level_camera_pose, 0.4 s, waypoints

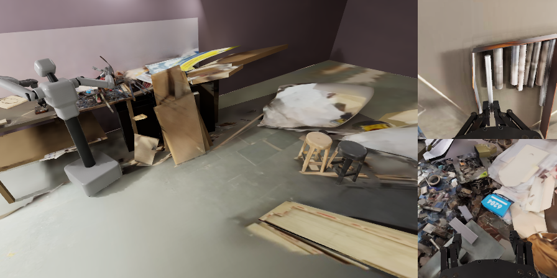R -1462 953 2660, -82 57 10, 14 1 99, 72. L -1836 1070 2155, 0 100 0, -84 0 -54, 7. Camera 1097, 0 57 82, 100 0 0
R135738915418557510514501599072 L041767789500600500416500446007

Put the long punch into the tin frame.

L041771788500600499416500446000
